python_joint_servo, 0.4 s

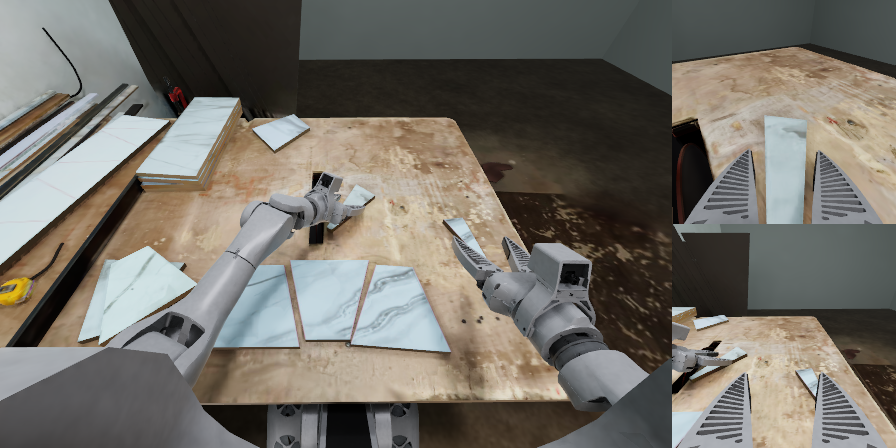R joints -143 0 7 -160 6 -18 2, 219 -262 207, 93 -1 -36, -1 -100 0, 90. L joints 59 11 24 -91 -6 40 -14, 515 -19 28, 68 -47 -56, -57 -82 0, 82. Base. Head 0 48. Camera -107 24 635, 66 0 -75, 0 -100 0
right.servo_j([-2.497, 0.001, 0.130, -2.790, 0.108, -0.319, 0.035])
right.gripper.move(0.090)
left.servo_j([1.032, 0.188, 0.417, -1.594, -0.110, 0.701, -0.244])
left.gripper.move(0.082)
base.move(0.000, 0.000, 0.000)
head.move(0.000, 0.843)

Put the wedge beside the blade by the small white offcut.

left.servo_j([1.033, 0.186, 0.419, -1.578, -0.109, 0.688, -0.245])
left.gripper.move(0.081)
head.move(0.000, 0.841)
